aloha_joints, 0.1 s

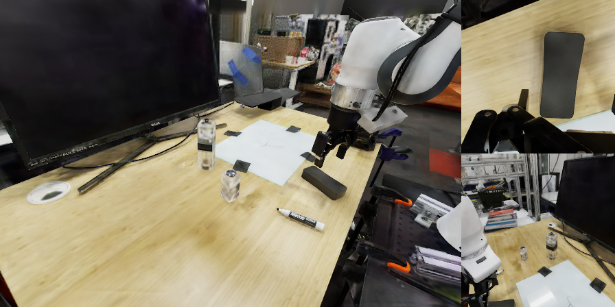R joints 0 -12 1 -167 1 156 23, 342 4 82, 0 0 -100, 40 92 0, 88. Camera 281 606 416, 46 -72 -52, -82 -57 5
[0.005, -0.201, 0.016, -2.916, 0.011, 2.731, 0.403, 1.00]

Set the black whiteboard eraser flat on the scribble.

[0.000, -0.193, 0.008, -2.923, 0.008, 2.742, 0.396, 0.99]
